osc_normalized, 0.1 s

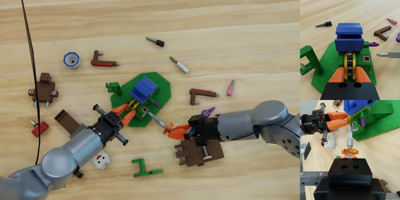R 255 -66 75, 7 80 -60, 53 -54 -65, 10. L 330 46 65, 62 -62 -48, -71 -70 0, 20. Camera 138 1 756, 30 -2 -95, -8 -100 0

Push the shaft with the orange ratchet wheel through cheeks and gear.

[-0.008, 0.004, -0.013, 0.013, 0.011, 0.002, 1.00, 0.000, 0.000, 0.000, 0.000, 0.000, 0.000, 0.89]
